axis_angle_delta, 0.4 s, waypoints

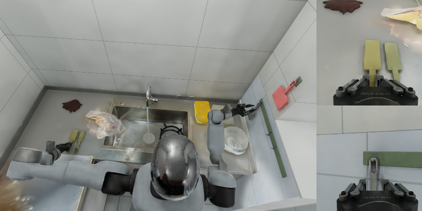R 582 -579 455, 31 -95 1, -95 -31 0, 31. L 305 703 221, 67 -1 -74, 0 -100 1, 14. Camera -149 42 1443, 57 3 -82, 8 -100 2

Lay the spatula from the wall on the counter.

right position: 0.2 -1.0 0.1; rotation: -0.44 0.31 -0.84 0.1; gripper: 0.0
left position: 0.0 0.0 -0.8; rotation: 0.50 0.40 0.77 0.2; gripper: 2.9
